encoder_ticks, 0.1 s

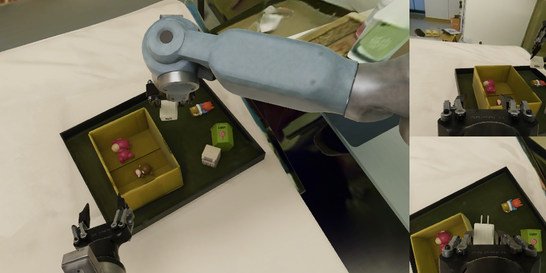R joints -155 -78 120 56 149 -22 70, 711 -51 176, 37 -4 -93, -32 -94 -9, 36. L joints 59 -72 -16 -116 -37 41 -22, 559 142 166, 87 -18 -46, -13 -98 14, 61. Camera 186 104 892, 49 -22 -84, -41 -91 0
287,1164,3414,2685,3746,1797,2845,36,2720,1232,1867,734,1632,2518,1798,61

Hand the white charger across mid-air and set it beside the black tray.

293,1163,3407,2723,3737,1796,2853,0,2681,1244,1939,759,1600,2459,1754,59
